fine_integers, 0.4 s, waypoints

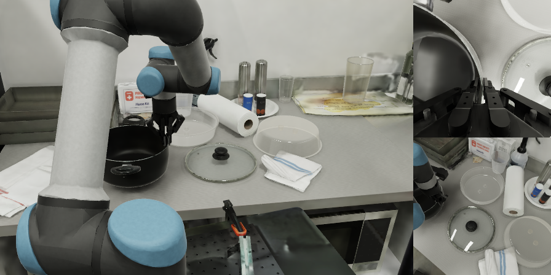R 659 9 112, -1 0 -100, 33 -94 0, 7. Camera -483 -68 734, 88 -4 -47, -5 -100 0
65938,858,11159,-30952,-5258,75,693

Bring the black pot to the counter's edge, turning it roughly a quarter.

65890,839,9401,-30937,-5209,80,0
